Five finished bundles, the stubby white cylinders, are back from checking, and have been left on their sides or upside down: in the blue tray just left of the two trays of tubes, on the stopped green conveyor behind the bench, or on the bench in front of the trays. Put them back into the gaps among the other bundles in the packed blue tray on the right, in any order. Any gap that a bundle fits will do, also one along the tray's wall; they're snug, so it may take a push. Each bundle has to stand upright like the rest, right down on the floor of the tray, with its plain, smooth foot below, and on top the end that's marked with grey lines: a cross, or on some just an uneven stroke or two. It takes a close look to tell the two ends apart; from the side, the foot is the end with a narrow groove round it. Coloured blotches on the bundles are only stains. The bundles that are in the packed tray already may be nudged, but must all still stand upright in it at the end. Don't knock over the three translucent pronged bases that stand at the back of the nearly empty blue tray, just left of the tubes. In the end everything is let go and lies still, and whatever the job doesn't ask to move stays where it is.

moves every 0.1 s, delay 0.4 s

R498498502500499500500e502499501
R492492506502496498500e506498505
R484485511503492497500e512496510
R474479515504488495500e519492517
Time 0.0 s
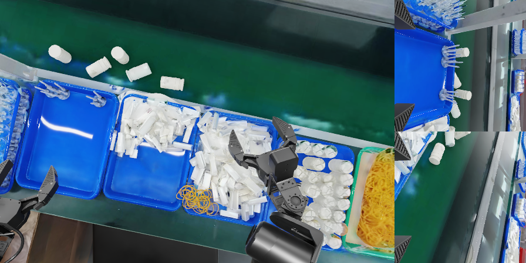C588 R537685266474560576595502531108e537675145 L397684241512557581599499486108e376672112

R469473518505485493500e525488522
R464471517505482491500e529484525
R461471514505480489500e533479528
R461475509504479487500e536473528
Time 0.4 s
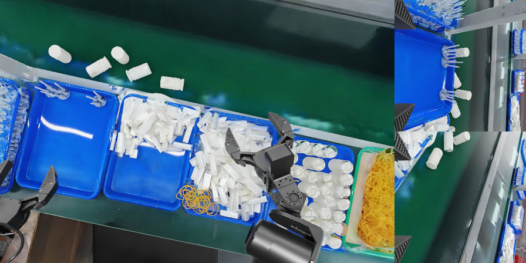C588 R532681269470559575592498538108e541673148 L397684241512557581599499486108e376672112

R465482503503479485500e539466528
R472489498501479483500e540459526
R484497493499480481500e540453524
R498504488497483479500e539446519
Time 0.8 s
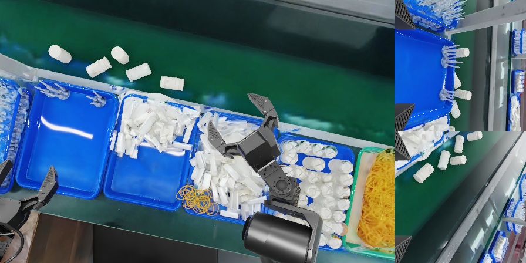C588 R517670275459559569578484561108e553666158 L397684241512557581599499486108e376672112

R515511484494486479500e537441513
R532514481492489479500e534437505
R551516479490494479500e531434497
R566514475489499480500e527433488
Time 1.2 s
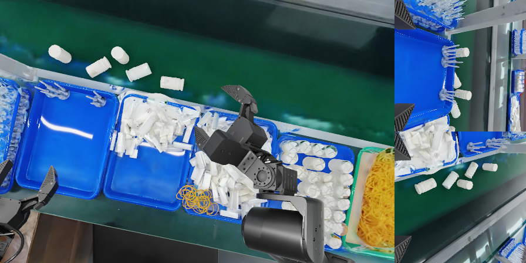C588 R507667273455570555550469580108e569649167 L397684241512557581599499486108e376672112

R579510471488504482500e522435478
R587505465487508484500e516438470
R591499459488512487500e511442462
R590493453489515491500e506447454
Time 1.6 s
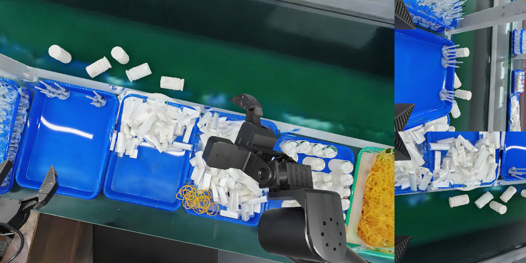C588 R521674263471588539529469591108e583623167 L397684241512557581599499486108e376672112

R587490447490518494500e500453450
R580488443492520497500e496461447
R569488441494521499500e491469446
R558489440495521502500e488477448
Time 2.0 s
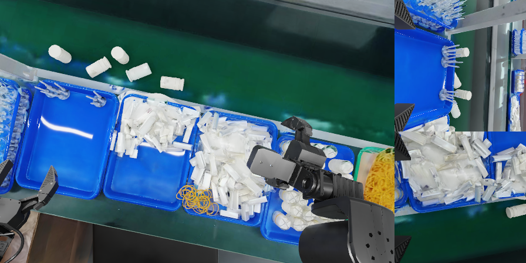C588 R555676247493597523535481592108e589599155 L397684241512557581599499486108e376672112

R546490442497520504500e486483450
R537492446499519505500e484489454
R527495452500517505500e484494460
R519497459500515505500e486497466
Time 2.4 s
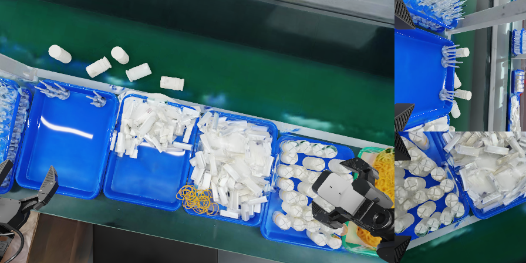C588 R584672223500599512559490580108e586584134 L397684241512557581599499486108e376672112

R512498468501512505500e488499474
R508499478501509504500e491500481
R505499487501506502500e494501489
R501500495e498501496
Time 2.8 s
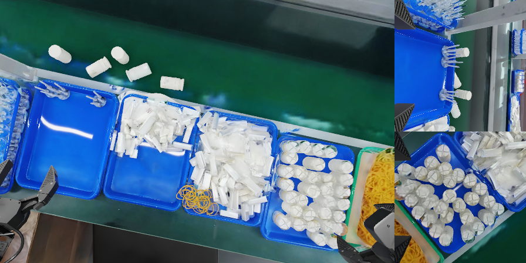C588 R597669201496599510578497563108e580579116 L397684241512557581599499486108e376672112

hold
hold
hold
hold
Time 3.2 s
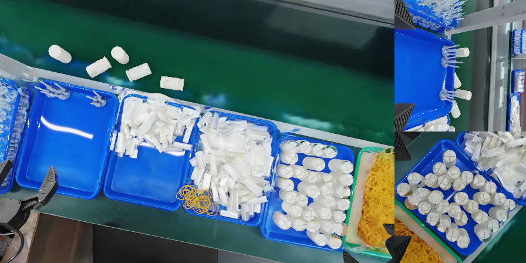C588 R600669193493599512584500554108e577579109 L397684241512557581599499486108e376672112

R498498502500492498486
R496496504501484496486
R490498507501482495488
R487500509501482495494
R480501515501481496500
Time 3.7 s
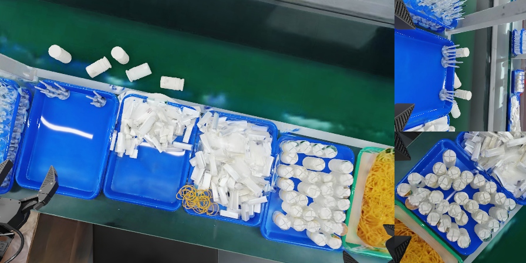C588 R600669193493599512583499555107e576579109 L397684241512557581599499486108e376672112

R478502518501482495500
R474503522502483495500
R472504523502483496500
R479503517502488497500
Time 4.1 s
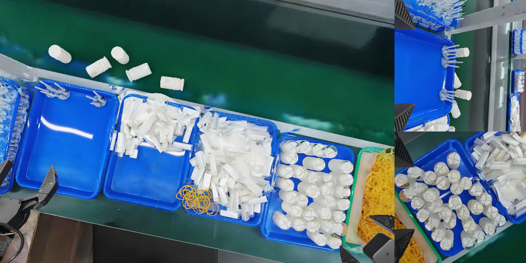C588 R596668197497599513566492575093e576577109 L397684241512557581599499486108e376672112

R479504517502489497500
R476505521502488496500
R475505521502488497500
R475505521503488498500
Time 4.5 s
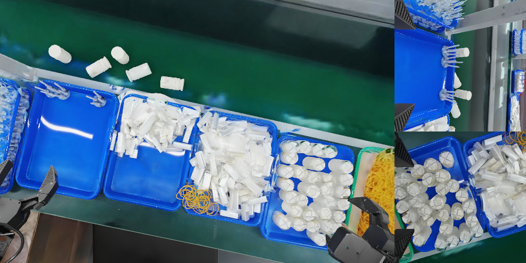C588 R587669206501599515546486587093e578578113 L397684241512557581599499486108e376672112

R474506523503488497500
R471507524503487497500
R481504514501492499500
R482505513501493499500
